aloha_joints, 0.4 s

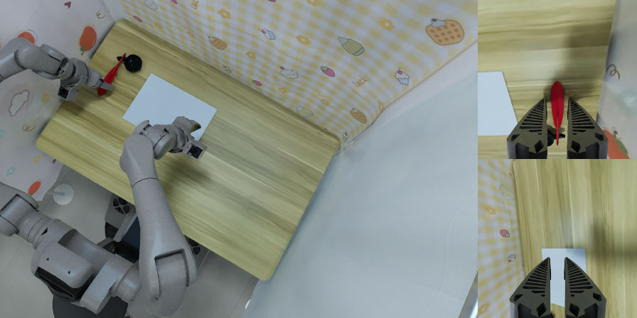R joints 90 -13 -132 -109 -84 52 -32, 481 -53 148, 34 -1 -94, -94 8 -34, 34. L joints -85 51 166 -97 33 -57 -22, 495 366 18, 23 -2 -97, 5 100 -1, 54. Camera 313 -319 1329, 14 8 -99, 50 -87 0
[-1.489, 0.893, 2.889, -1.700, 0.573, -0.995, -0.387, 0.45, 1.562, -0.234, -2.308, -1.898, -1.458, 0.909, -0.562, 0.28]

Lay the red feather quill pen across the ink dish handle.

[-1.476, 0.861, 2.870, -1.655, 0.549, -1.037, -0.381, 0.47, 1.562, -0.234, -2.308, -1.898, -1.458, 0.909, -0.562, 0.30]
